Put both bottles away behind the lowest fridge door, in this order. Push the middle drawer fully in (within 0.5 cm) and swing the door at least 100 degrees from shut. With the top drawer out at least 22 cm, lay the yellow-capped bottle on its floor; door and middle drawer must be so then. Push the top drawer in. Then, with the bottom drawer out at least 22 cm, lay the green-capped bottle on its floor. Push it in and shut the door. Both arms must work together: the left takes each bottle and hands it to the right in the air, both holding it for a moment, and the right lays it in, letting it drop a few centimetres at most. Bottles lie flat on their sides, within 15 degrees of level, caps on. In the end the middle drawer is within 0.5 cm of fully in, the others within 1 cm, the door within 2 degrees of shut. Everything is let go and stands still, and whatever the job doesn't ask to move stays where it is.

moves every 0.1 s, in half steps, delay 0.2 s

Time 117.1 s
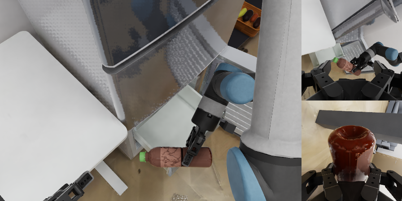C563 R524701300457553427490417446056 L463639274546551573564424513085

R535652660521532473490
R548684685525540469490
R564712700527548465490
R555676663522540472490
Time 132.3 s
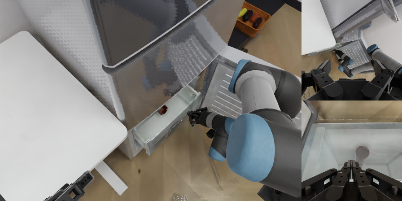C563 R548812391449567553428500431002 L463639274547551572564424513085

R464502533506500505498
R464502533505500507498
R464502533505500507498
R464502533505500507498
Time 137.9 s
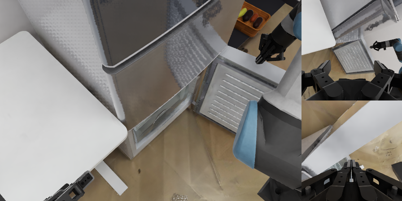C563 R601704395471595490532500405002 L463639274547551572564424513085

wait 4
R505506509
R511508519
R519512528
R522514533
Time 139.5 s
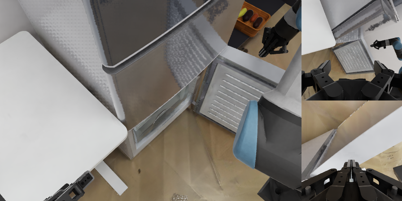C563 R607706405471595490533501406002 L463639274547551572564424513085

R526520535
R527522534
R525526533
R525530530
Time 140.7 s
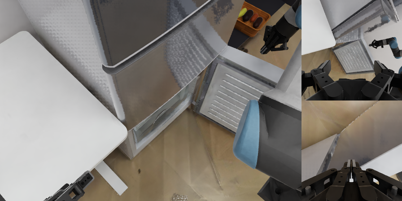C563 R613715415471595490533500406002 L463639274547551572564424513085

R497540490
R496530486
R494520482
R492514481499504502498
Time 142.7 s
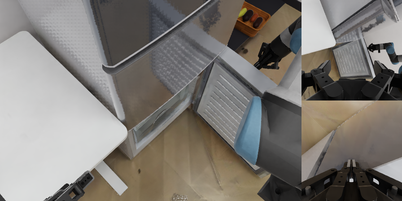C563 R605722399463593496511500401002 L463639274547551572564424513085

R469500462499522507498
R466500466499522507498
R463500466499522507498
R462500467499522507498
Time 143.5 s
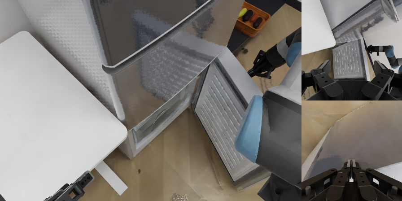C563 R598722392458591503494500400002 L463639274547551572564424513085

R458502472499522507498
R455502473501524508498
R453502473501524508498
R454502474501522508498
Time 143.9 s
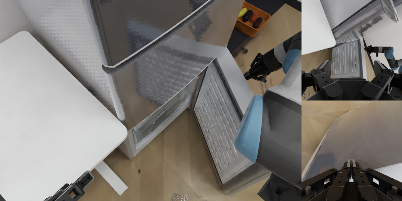C563 R592722389456590507484500401002 L463639274547551572564424513085

R453502476501522508498
R450504479499522507498
R449504480499522507498
R448504482499522507498
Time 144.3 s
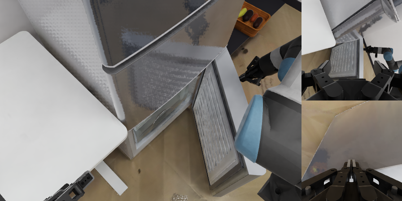C563 R588722386455588512476501403002 L463639274547551572564424513085

R445504482501522508498
R448502482501520508498
R446502485501520508498
R446502488502520507498
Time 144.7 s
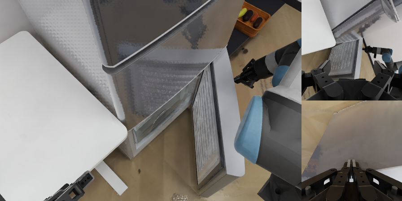C563 R583722385454587516467501405002 L463639274547551572564424513085

R445502489502522507498
R443504491502522507498
R443502491501522508498
R445502492501520508498
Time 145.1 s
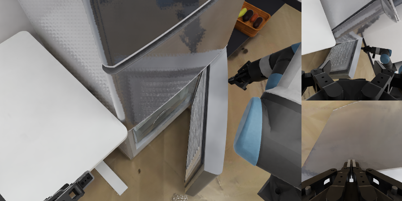C563 R577722384453586522459501409002 L463639274547551572564424513085

R445502495501520508498
R446502498502520507498
R446502501502520507498
R445502502502522507498
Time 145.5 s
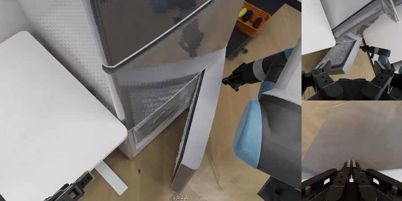C563 R571722384453584527452501413002 L463639274547551572564424513085

R445502502502522507498
R448502502502520507498
R448502505502520507498
R448502508502520507498
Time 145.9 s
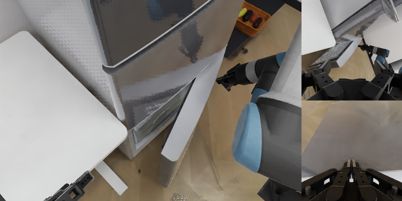C563 R565722385454583532444501417002 L463639274547551572564424513085

R447504509502520507498
R447504512502522507498
R449504513502522507498
R452504513503520505498
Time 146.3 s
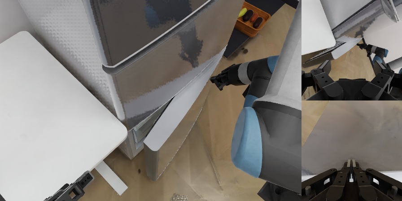C563 R559722386455581538436501423002 L463639274547551572564424513085

R459502511503518505498
R467502510502514504498
R476504504500510503498
R485504503
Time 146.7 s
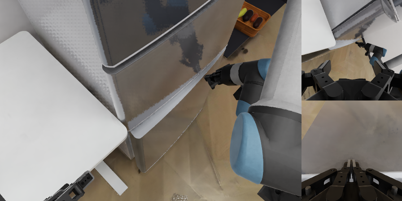C563 R554721388457579543430501428002 L463639274547551572564424513085

R490504500
R494504498
R510490485
R522474472
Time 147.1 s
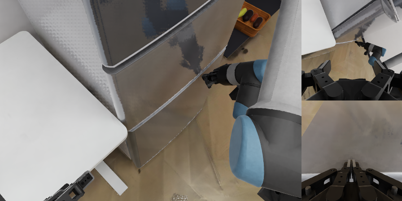C563 R552721389457579544428500430002 L463639274547551572564424513085

R541452451500500500540
R558432436500500500540
R571416426502500501540
R576406420502500501540
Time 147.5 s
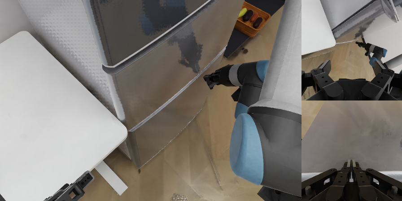C563 R554719386457579544428500430002 L463639274547551572564424513085

R560426437502500501540
R540448455500500500540
R523470475500500500540
R511484486499500502540
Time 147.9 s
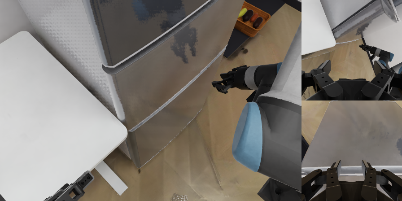C563 R563709377457579544428500430042 L463639274547551572564424513085

R506492492499500502531
R504496495499500502517
R502498497
hold
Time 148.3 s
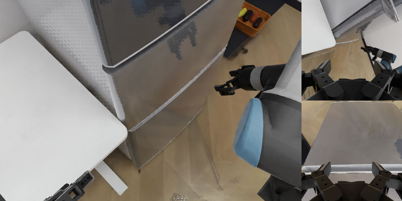C563 R565707375457579544428500430082 L463639274547551572564424513085

hold
hold
hold
hold
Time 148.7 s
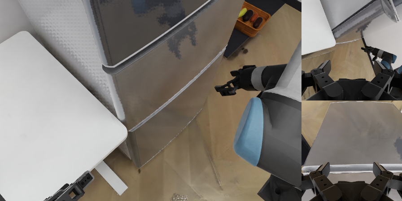C563 R565706375457579544428500430085 L463639274547551572564424513085

hold
hold
hold
hold
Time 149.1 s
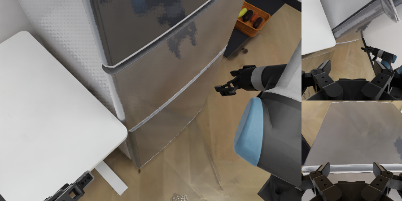C563 R565706375457579544428499430085 L463639274547551572564424513085

hold
hold
hold
hold
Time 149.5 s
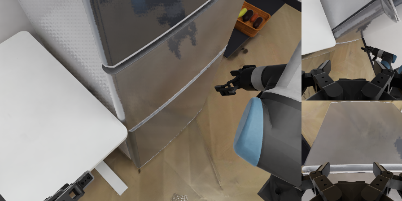C563 R565706375457579544428500430085 L463639274547551572564424513085

hold
hold
hold
hold
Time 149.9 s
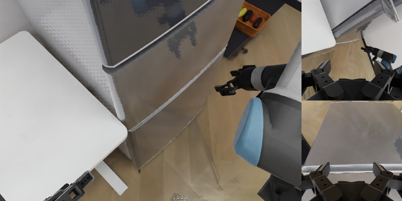C563 R565707375457579544428500430085 L463639274547551572564424513085

done
